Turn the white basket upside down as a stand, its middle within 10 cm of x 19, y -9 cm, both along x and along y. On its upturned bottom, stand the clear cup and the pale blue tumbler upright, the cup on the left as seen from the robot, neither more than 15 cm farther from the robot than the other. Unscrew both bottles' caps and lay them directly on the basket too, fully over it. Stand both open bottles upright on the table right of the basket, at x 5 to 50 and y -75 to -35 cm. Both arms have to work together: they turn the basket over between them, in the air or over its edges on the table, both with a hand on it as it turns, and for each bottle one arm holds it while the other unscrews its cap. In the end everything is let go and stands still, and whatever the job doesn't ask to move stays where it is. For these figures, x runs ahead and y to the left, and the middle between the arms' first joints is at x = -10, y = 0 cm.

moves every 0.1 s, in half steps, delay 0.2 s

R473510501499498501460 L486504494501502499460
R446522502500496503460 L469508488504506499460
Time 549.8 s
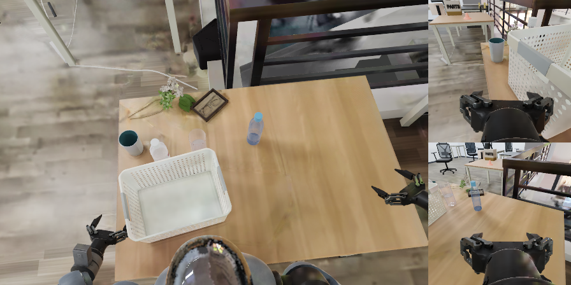C566 R636750330456559568583500555103e624723203 L408787306512558580599499486104e441752165

R426528502500494506460 L463514486503506497460e452470483
R426528502499494504460e495482480 L470514487501504496460e448462478
R428526501499492504460e499474482 L475516486500506497460
R428530498497492503460 L482514490501504499460
R428528501499494504464 L486512494501504499466
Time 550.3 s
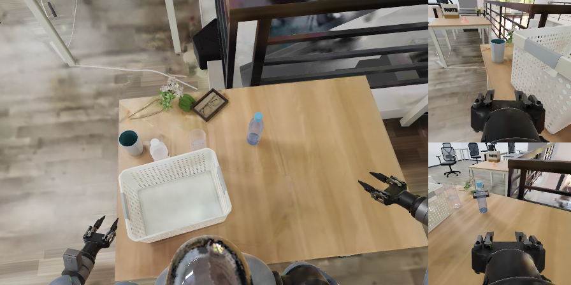C566 R623755331452557566582502557044e622724200 L403788304518555582598497481042e435748163

R428526501499494504477 L494510497500504497480e468480493
R428526501499492504492 L496508499500504497495e466478491
R426526502497492506500e500494497 L506512497499506496500
R428526501497494506500e501490496 L507510499500504494500
R428528498499494504500 L510508501501504496500
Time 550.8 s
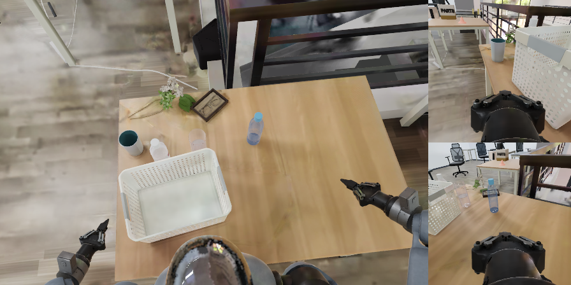C566 R606762332447557563579506562000e621724198 L401790303521553582597495478000e429745162

R426528499499492504500 L514508506501504496500
R428526501499492504500 L514506506501504496500e482492501
R429524502499494504500 L515504507501506496500e479492501
R426524502499494504500 L516510502499506496500
R428524501499492504500e511492511 L517508503499504496500
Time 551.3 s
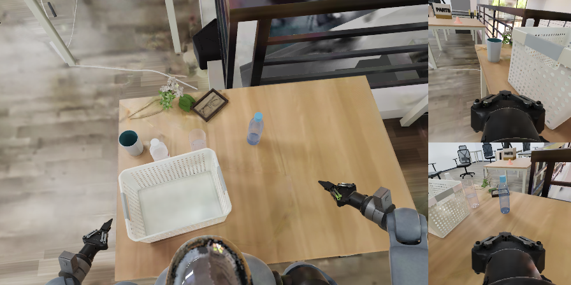C566 R589770332442556559575510565000e621724198 L403792304526551582596491475000e428745163

R428524501497492506500e515488516 L514506506499504496500
R428528498497494506500 L514504506501506496500
R428526498499494504500 L514506506501506496500
R426524499499492504500 L511508506500504494500
R428524501499492504500 L510506504500504494500
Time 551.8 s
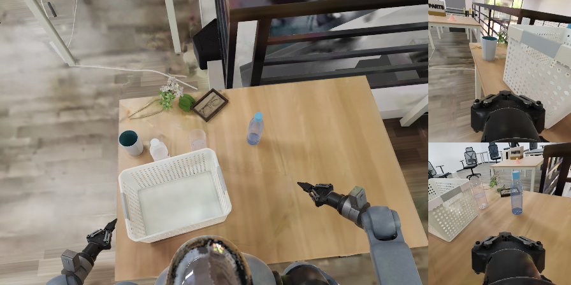C566 R571777333437555555572514568000e623724202 L407794304531550581595487472000e426745163

R431524501499494504500 L508506503500506497500
R428524501499494504500e518500536 L508506503500506497500
R428524501497492506500e521498541 L507506504501506496500
R429524499496492504500 L507506504501506496500
R431524501497494503500 L506506503500506494500
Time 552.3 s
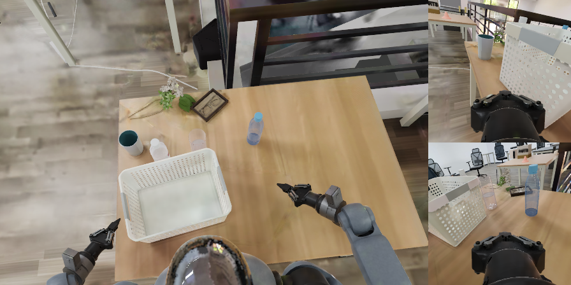C566 R554783334432553551568517571000e626726208 L410796305536549579593483468000e424746165

R428524498499494504500 L507506501500506494500
R429524499497492506500 L506508503500506497500
R431524501499492504500 L506506503500506497500
R433526504497494503500 L507506504501506496500
R434526501497494503500 L506506503500506494500
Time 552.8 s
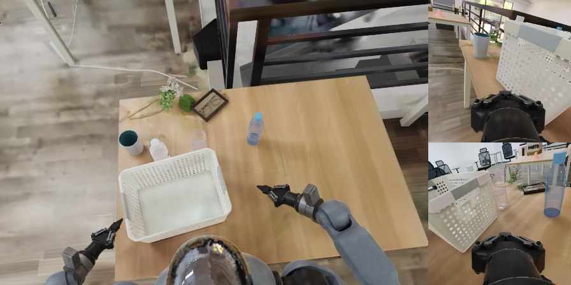C566 R536790334428552546563521575000e628730219 L411798305542547578591479464000e421747167

R435526502497494503500 L507508501500506494500
R433528504496494504500 L507506504501506496500
R435526505497494506500 L510508504500506494500
R438524505 L518508513
R442522504 L527510519
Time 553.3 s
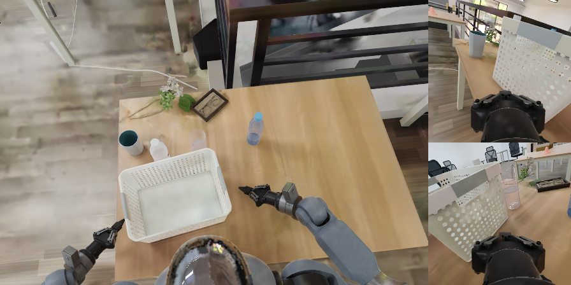C566 R519797334424551540558525577000e625741229 L413799305548544576588475459000e418748169

R449516502e483528528 L530508521
R460514503499498501500e491518528 L525506517
R476510501 L517504511501502499500
R480506500 L518502510
R480504497 L518502510
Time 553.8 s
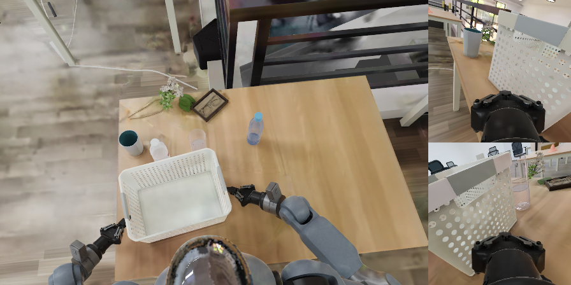C566 R506801335422550539556527578000e620750235 L419802309549544575587475458000e417751171

R479502496 L520500509
R482500496e504498516 L515500507
R484500496e507494518 L514500506
R486500497 L513500507
R486500497 L515500507
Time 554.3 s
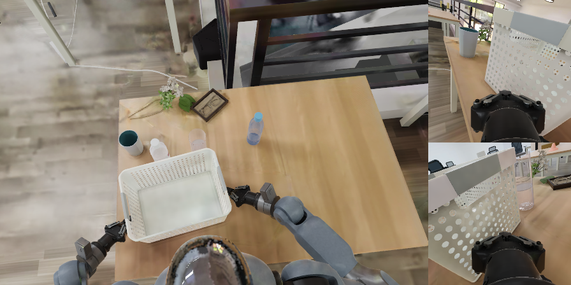C566 R502802335423550539557527578000e619752237 L422802311550544575587474457000e418752172

R486500497 L515500507
R489498494e506494514 L513498504
R489498491e507492513 L513496502
R490498490 L513496502
R490496490 L513496502
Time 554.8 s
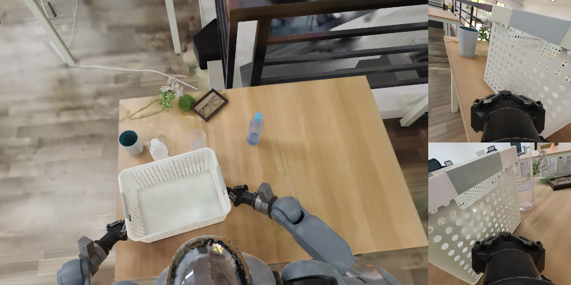C566 R501803336424550540558526577000e619752239 L423803312549544575587475458000e419753172

R490496490 L513496502
R490496490 L511496500
R490496490 L511496500
R490496490 L511496500
R490496490 L511496500
R490496490 L511496500
R490496490 L511496500
R490496490 L511496500
R490496490 L511496500
R490498490 L511496500
R497506500 L500502503
R506514509 L490508507
R494506497 L506502503
R482494484 L520492500
R490468487510498504500e514484494 L530470504511502503500
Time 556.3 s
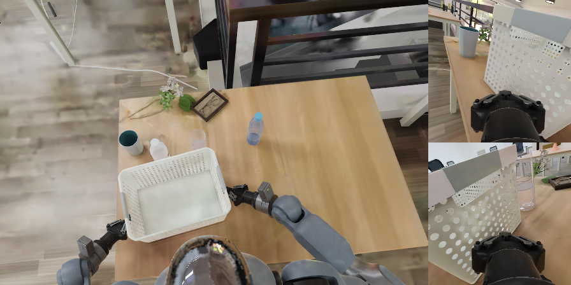C566 R501804336423550539556527578000e620751240 L423804313549543575587474458000e419754173

R497448491521496510500e523470489 L538450510523506503500
R503444492524494513500 L540444512527508502500
R503446489524494513500 L537446512528508503500
R506448492524492513500 L538448510528508503500
R507450493524492513500 L540450512528510503500
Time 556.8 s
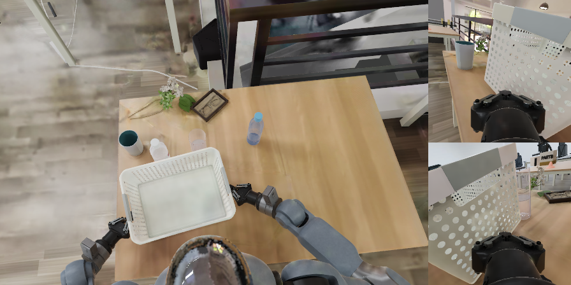C566 R504797338421541547557517581000e623746238 L426796316548535581588485454000e422754172

R511458494525494512500 L544454510528510503500
R511464492524494510500 L541458510528510503500
R511468489513494507500 L541464505516510499500
R513468487503494503500e511480489 L541466505506510497500
R513468487500494503500e513476490 L542466503503510497500
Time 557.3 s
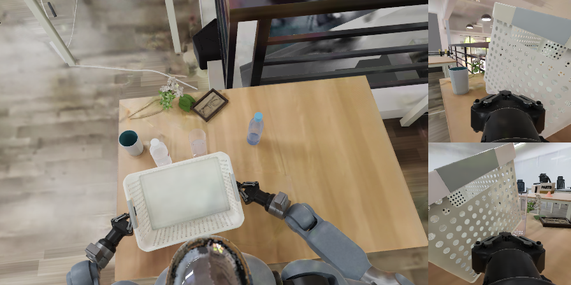C566 R509786339417523551553503585000e626741234 L431787319550519585586500449000e427756172

R511468486501494504500 L541468502503508497500e486492497
R513478468501494504500 L541476485501510499500e490482487
R516486451500494503500 L543488466500512500500
R516498439 L543498458501512499500
R516504439 L543504455501510499500
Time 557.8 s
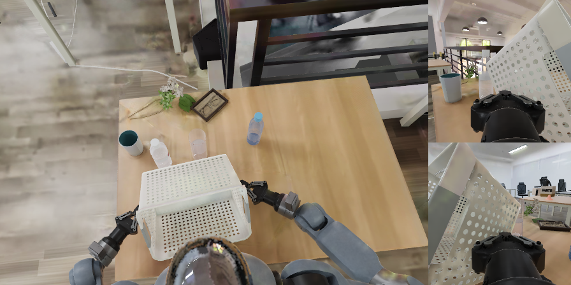C566 R516781337416522550552503585000e630733232 L437781318554517583584500446000e427755171

R516514439497496503500 L541516454499508499500
R519522442497494503500e502476467 L543524452499510499500e502472476
R514492469e506474483 L544492485499512499500e482484493
R507458499 L545460515497512497500
R500426511503496503500 L539424531503512500500
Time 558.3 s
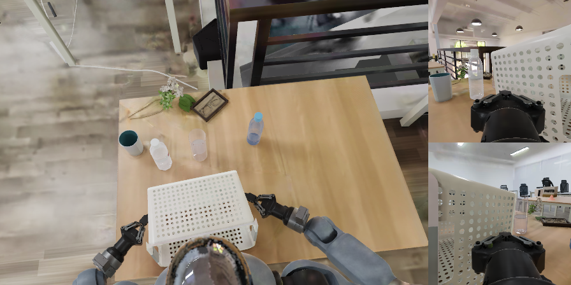C566 R522783325415521549550505586000e633722226 L444783309558516580581500442000e429750166

R500418506503496503500 L538416530504514499500
R500422500501494504500 L537414529506514500500
R497424497501494504500 L535420524504512501500
R500428494500494503500 L538422516504514499500
R500426489501494504500 L540424512504514499500
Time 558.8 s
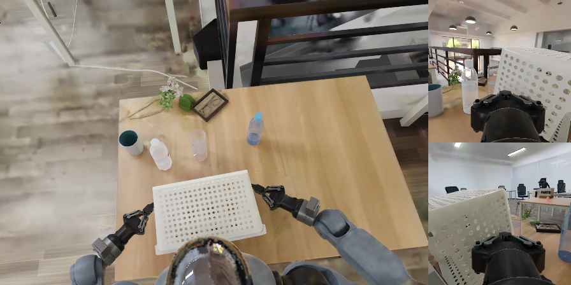C566 R528769331416520550552505585000e635713224 L449769316562517576578498437000e421752170

R497424477516494504500 L538422499516512502500
R495420469525494506500 L535416485528510506500
R489446457528492506500 L530444468530508504500
R485470450531492506500 L526474458530506502500
R486504449528492506500 L524508459527506502500
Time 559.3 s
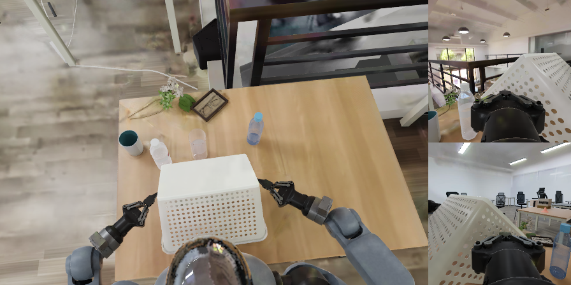C566 R533753329415513552552497585000e631714213 L453752318566509575574509433000e419753173

R490526453527492504500 L524530465527506502500
R497538463511494503500 L528540475514508500500
R499540470e475536474 L528546483500510497500
R499540470497494500500e469538469 L527540487499510499500
R500538472494496500500 L527542485499508499500e487498501
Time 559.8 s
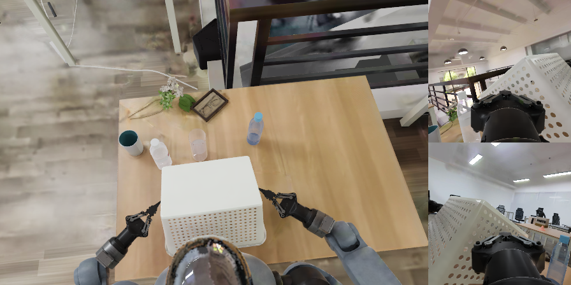C566 R535758322415501552551482584000e627719205 L455757312567496574573523436000e429753169

R503546472493496499500 L527552485497510500500e484496501
R503548472493496499500e478522477 L526554486494510500500
R519530485496496499500e476524479 L497532491496508501500
R531506500 L477506494499508501500
R531498512 L473498501
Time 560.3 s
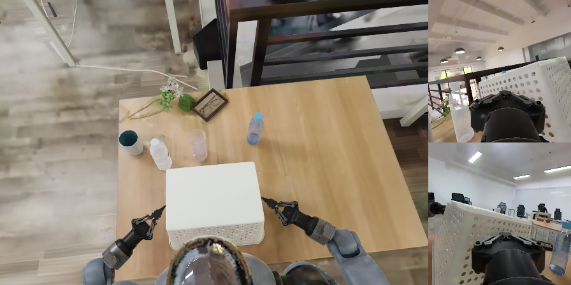C566 R538767317414503551550486585000e621725199 L458767310569496572571521433000e427754170

R532474510e490500484 L467474501
R537442506e486490474 L465444498
R524456504 L477460497
R507488501 L494490497
L499504499
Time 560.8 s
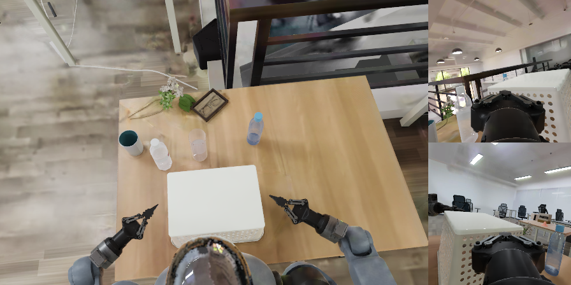C566 R545761318414502550549486586000e619726197 L451760310571496570569521431000e422752171

L497504500
hold
hold
hold
hold
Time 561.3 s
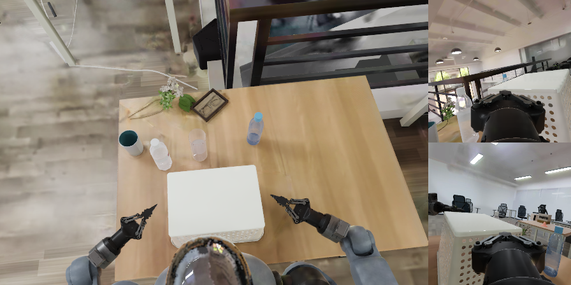C566 R545760318414503550549486586000e620725197 L451760310571496570569522431000e420752171

R493484524496496496500 L481508518497500500500
R485468545492492491500 L463514536494500500500
R474460556493490490500 L453516549494500500500
R468472553493490490500 L452518551494500500500
R468476551493490490500 L454518548494502500500
R466484551493490490540 L453518549493502499540
R460490553493490490540 L450520552493500499540
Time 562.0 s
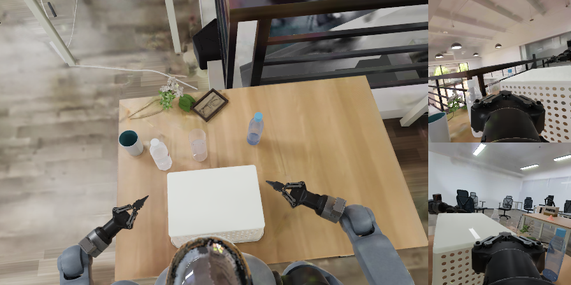C566 R541754329411513544543489590000e628722211 L441764319572500570568518429000e411755180

R463496551492490491540 L453520549494500500540
R463498553492490489540 L454520548493500499540
R461504558492490489540 L454522551493500499540
R463502556492490489540 L456522549494500500540
R467508555492492486537e464268695 L454522548494500500535
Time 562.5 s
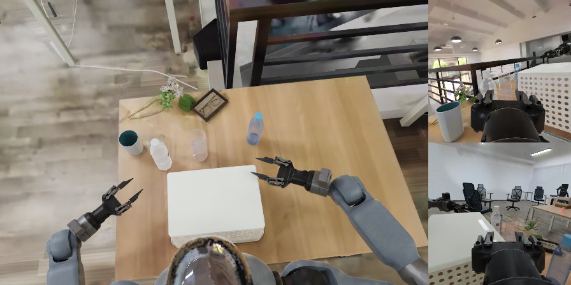C566 R530752343409524535534493594058e637709239 L429769331572504569568513428060e400758193

R467512555493492484524e441324668 L453522549493500499522
R467520549493490484512 L454522548493500499510
R467518552493492487500 L454524548494500500500
R464516552494492486500 L453528549494500500500
R467516549496492487500 L454526548494500500500
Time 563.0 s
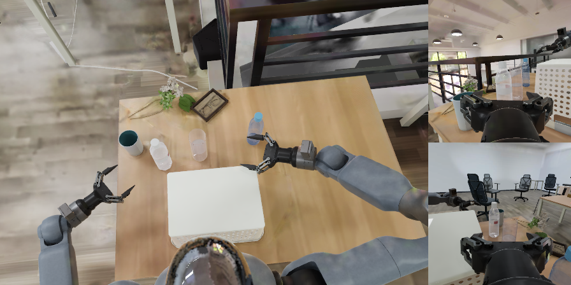C566 R520753357410535525526497597102e629672278 L418774343573508568567508427103e393759207

R469520545496492490500 L453528546493500499500
R469526542497492489500 L450530549492500500500
R470526538497492489500 L452530548493500501500e474486562
R467530532497494489500 L454528548494500500500e477484565
R466538531497494489500e456510549 L456532546494500500500
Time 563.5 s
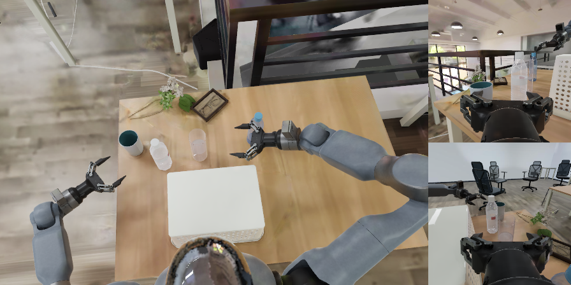C566 R510758367412545517518499598103e615666297 L407781355574512567567504426103e388759223

R466536525497494489500e460514545 L459528544494498500500
R480520520500496494500 L473518529
R482516513500496497500 L491514523
R479522510 L504512521e491488525
R474520508 L510510521499502496500e490488524
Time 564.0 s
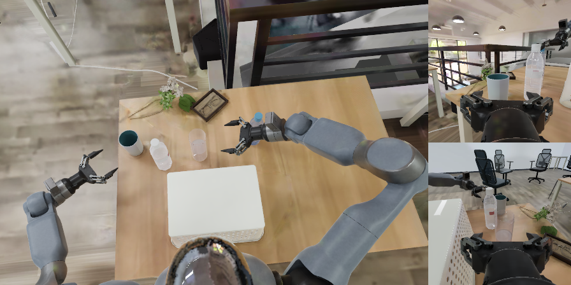C566 R503765372415552511513500599103e606668307 L397787364573516567567502426103e385757236

R480516508500500497500 L500512514
R486512508 L494502514
R487506507 L500504511
R491508506 L504504510
R490506504501498499500 L507504510e493490507
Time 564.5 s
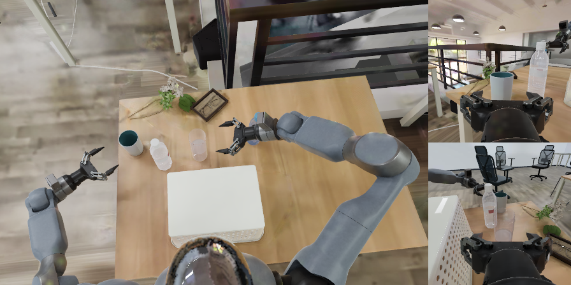C566 R498770374416554510512500599103e601669312 L396789368573516566567500426103e383755242

R489506506 L510506510e491488506
R489506506 L501508507
R493506504 L497500508499498501500
R496502504 L500498506
R499498504 L504498501
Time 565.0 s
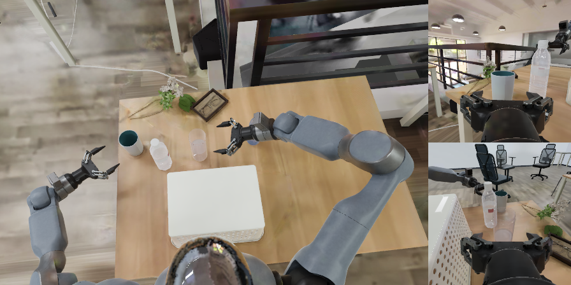C566 R496772374417554509511500599103e599670313 L397791369574515566567499426103e382753244

R499498504
R500498503
R500498503
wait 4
R476516504 L521504521500502500500
R453532507 L541510541500504500500
R465524498 L536502537
R467524501499498499500 L544506536501504496500
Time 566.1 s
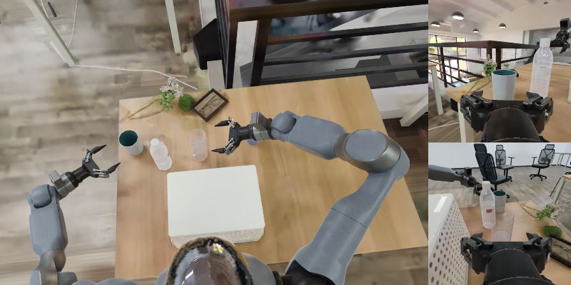C566 R492774376417554510511499599103e596671315 L398791372574517566567500425103e383753245

R455532508 L551508543501504499500
R465524501 L548502534
R476520501 L537502526501504496500
R473520507 L534506529e508498528
R469522500 L542504529e508498528
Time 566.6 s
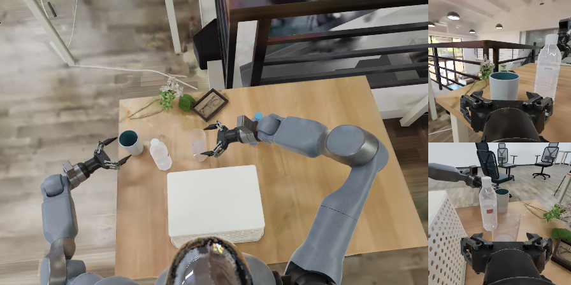C566 R483780376417555509510500599103e588676321 L407793380575517563564500423103e387755253

R476516501 L535504521500504500500
R489508503500500500460 L523500514501502499460
R496502501500500500460 L517498509501502496460
R500500500500500500460 L511500506500502497460
R499500499499500499460 L513498507501500499460
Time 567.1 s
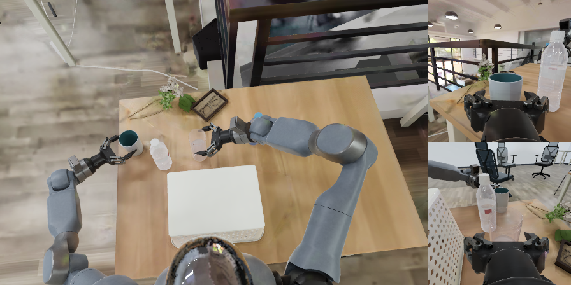C566 R478784377417555509510500599085e584678324 L412794384576516562563500422083e388755258

R499500499499500499460 L513498504501500499460
R500502497500500500460e507508499 L513498502500502497460
R501502499500500500460e509508497 L508498503
R501490499 L504488504
R499480499 L503476503
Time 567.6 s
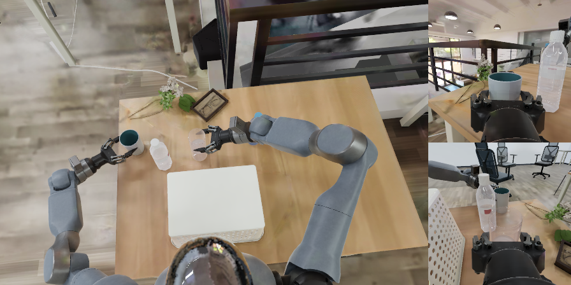C566 R477784377417555509510500599068e585678323 L413794384577516562563499422074e388755258

R500464500 L500462500
R500454500 L492452497
R499466501 L486466497
R497486500 L490486499
L490498499
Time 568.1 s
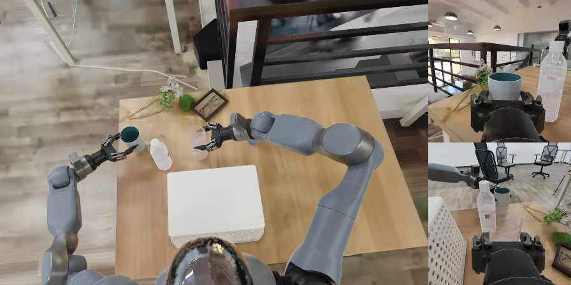C566 R478777377417555509511500599068e587675322 L415787385577515562562499422074e387754256

L490498499
L490498499
L490498499
L492498497
L494500497
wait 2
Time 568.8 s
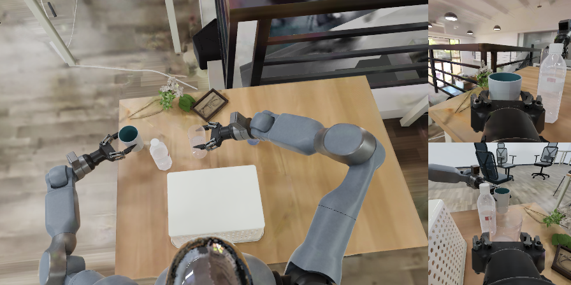C566 R477776377417555509511500599068e587674321 L414786385577515562563499422074e386753256

hold
R501490496 L506470497
R501480493 L511442494500504500490
R501476496500498500490 L514436494503506500490
R501476496 L518438496503506500490
R500472494 L521432493
R499468493501498501490 L521426493501506501490
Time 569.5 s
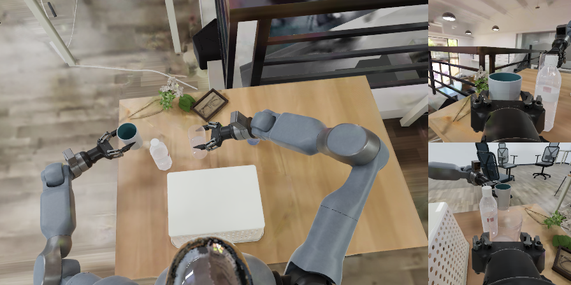C566 R478773375417556508510500600068e588672320 L416777384578516560561499421074e383751253

R499478496 L516454493
R500478497 L516450496503504500490
R501470493 L518440493500506500490
R500462492500498500490 L523424492501508501490
R500476494 L516448496
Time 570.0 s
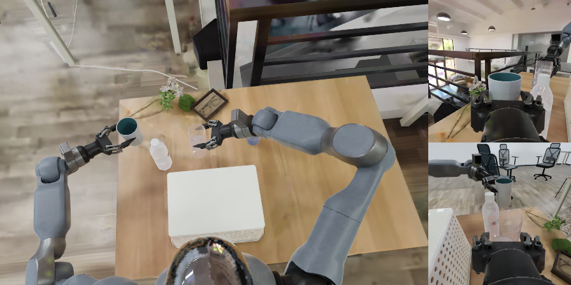C566 R478767374417555507509500600068e590669318 L420764382581516557558499418074e380748251

R500466492500498500490 L523436492503506500490
R503452486500496500490 L533412485500508500490
R502434484e526478475 L543386481503512500490
R502430482501496501490e529478472 L547388479504514501490
R500422475 L555398476503516500490
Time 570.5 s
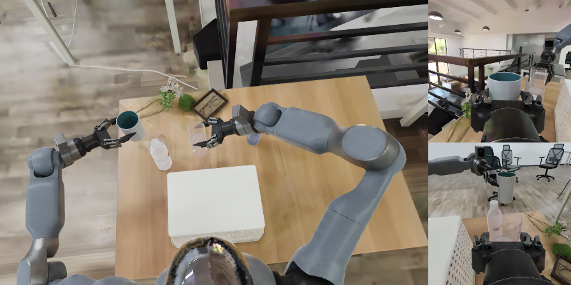C566 R479758371417556505506500600068e593663314 L426745379584516552553498415074e377743251

R502420473500496500490 L558400474503518500490
R500416466500494500490 L564416471503518500490
R503414463501494501490 L568426469501518501490
R503424458501494501490e531480461 L571450469501520501490e496478524
R503434455501494501490e531486463 L570462471503520500490e497480523
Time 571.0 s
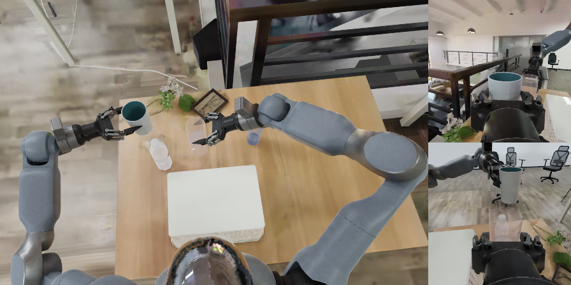C566 R480738364417556502502500600068e600656306 L439722372590516540540499408074e375738256

R502444456 L560480475500516500490
R502452451500494500490 L561488474500516500490
R502456439500494500490 L571500472501518499490
R502462442500496500490 L574508472501518499490e505498520
R502472439500494500490 L568514472500518500490e504494516
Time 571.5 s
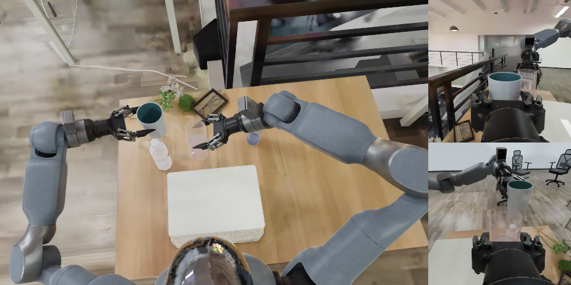C566 R481724352417556498498500600068e607652296 L454715365595516526526499404074e375735261

R502480436 L565522472500516500490
R503484441500496500490e530512471 L560520475501514499490
R502490442500496500490e528514475 L568526469500516500490
R499492442501496501490 L567530468500516500490
R499494442501494501490 L565526469500516497490e511506517
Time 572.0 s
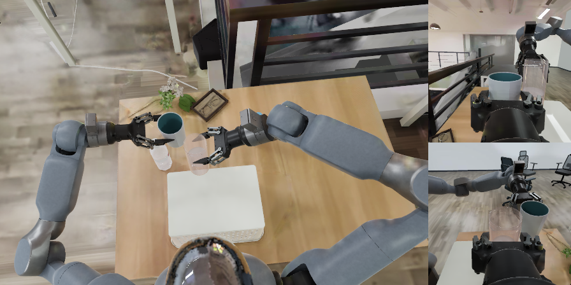C566 R482718337417556495494500600068e613651288 L469720359598516513513500401074e377736265

R500498446 L565526467500516497490e510504516
R499502448500496500490 L567522465500516500490
R500504449 L565518467501514499490
R499504453499496499490 L565514464501514499490
R499506453 L567514460500514500490
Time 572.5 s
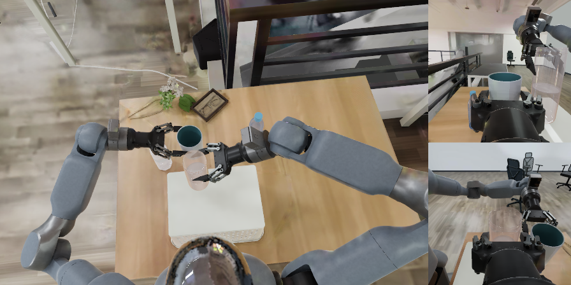C566 R482717324417555492490499600068e618653282 L484727351599516501501499400074e379738267

R498504458500496500490 L565512461499514499490
R498506458 L564510460500514497490
R495510460500496500490e511514494 L567510457501514499490
R496510462e509514497 L564508457501512499490e515508516
R496512465499496501490 L563506455499512499490e515508516
